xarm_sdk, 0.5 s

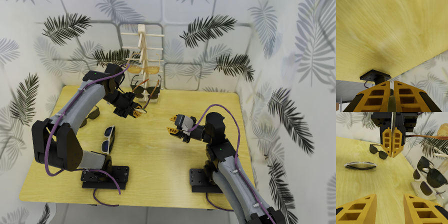R 160 -45 190, 36 92 -17, 90 -30 31, 26. L 212 89 180, -1 -57 -82, 84 -45 30, 0. Camera -195 -49 871, 52 2 -86, 4 -100 0
right.set_servo_cartesian([160.0, -44.6, 190.3, 118.7, -69.6, 131.4])
right.set_gripper_position(238)
left.set_servo_cartesian([212.4, 89.1, 180.1, 159.7, 29.1, 51.3])
left.set_gripper_position(2)

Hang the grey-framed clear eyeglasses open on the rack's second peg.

right.set_gripper_position(244)
left.set_servo_cartesian([217.5, 78.4, 152.5, 161.6, 15.3, 55.8])
left.set_gripper_position(0)
